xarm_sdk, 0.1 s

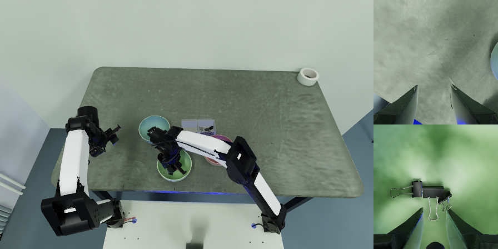R 202 115 39, -17 14 -98, -71 -71 2, 23. L 238 345 163, 24 0 -97, 65 -74 16, 35. Camera -162 34 922, 56 0 -83, 2 -100 1
right.set_servo_cartesian([201.9, 114.6, 39.0, 179.1, 12.7, -45.2])
right.set_gripper_position(221)
left.set_servo_cartesian([238.3, 345.2, 162.9, 170.5, -10.0, 43.0])
left.set_gripper_position(339)

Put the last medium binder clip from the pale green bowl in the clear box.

right.set_servo_cartesian([199.7, 119.0, 23.7, 179.5, 12.8, -44.6])
right.set_gripper_position(211)
left.set_servo_cartesian([238.2, 345.1, 162.7, 170.4, -10.1, 42.9])
left.set_gripper_position(330)
